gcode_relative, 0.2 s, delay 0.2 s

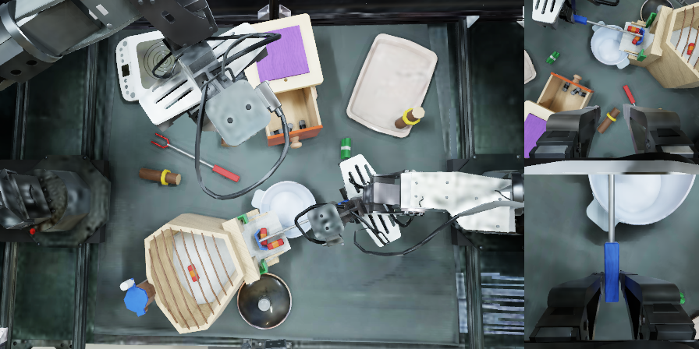R -1 -149 91, -6 14 -99, 92 40 0, 14. L 117 67 282, -30 -19 -94, -61 79 3, 26. Camera -1 5 702, 9 3 -100, 0 -100 -3

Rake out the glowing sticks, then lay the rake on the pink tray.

T1 G91 G1 X-0.9 Y2.0 Z1.4 A0.0 B0.0 C0.0 S0.0
T2 G91 G1 X0.0 Y0.0 Z0.0 A0.0 B0.0 C0.0 S26.1
